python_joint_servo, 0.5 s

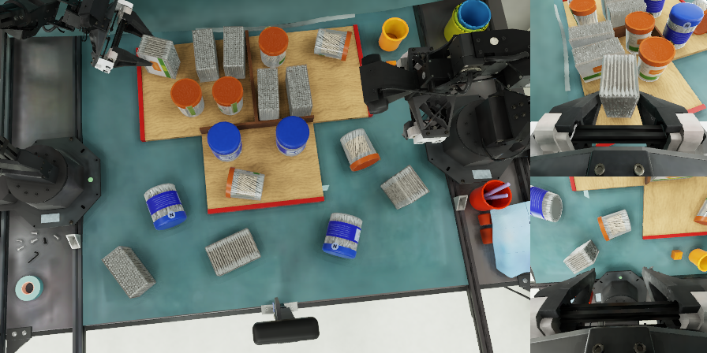R joints -1 -31 32 0 86 0, 6 -258 229, 1 7 -100, 100 -2 0, 66. L joints 77 11 37 -64 70 136, 255 228 98, -27 -80 -53, -95 32 -2, 45. Camera -236 12 930, 21 -1 -98, -10 -99 -1
right.servo_j([-0.026, -0.542, 0.550, -0.004, 1.501, -0.003])
right.gripper.move(0.066)
left.servo_j([1.346, 0.190, 0.645, -1.114, 1.218, 2.370])
left.gripper.move(0.045)

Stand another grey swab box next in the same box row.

right.gripper.move(0.067)
left.servo_j([1.081, -0.032, 0.458, -0.632, 1.096, 2.155])
left.gripper.move(0.024)
